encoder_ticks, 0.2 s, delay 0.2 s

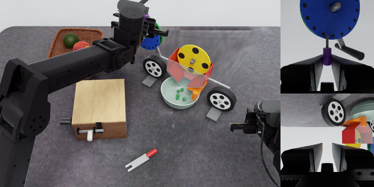R joints -7 33 21 -13 -6 -3, 274 -317 172, 90 3 -44, -3 100 0, 18. L joints -35 122 102 10 -19 -3, 556 -23 272, 94 -28 -19, 29 96 -1, 14. Camera -138 0 753, 63 -1 -78, 0 -100 1
1966,2429,2292,1905,1976,2012,18,1654,3440,3209,2167,1828,2011,14

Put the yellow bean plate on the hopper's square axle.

1972,2424,2290,1920,1997,2017,19,1670,3477,3211,2189,1834,2010,0
